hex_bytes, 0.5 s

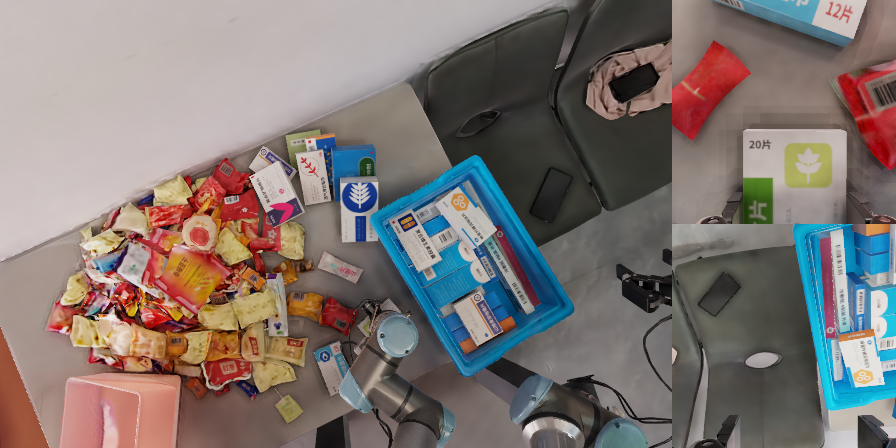R 522 827 27, -16 87 47, -95 -1 -30, 80. L 120 1234 -109, 0 100 0, -67 0 75, 69. Camera 1248, 0 99 11, 100 -1 0

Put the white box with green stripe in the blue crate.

8008008008008008001587FB7FA802810812800361
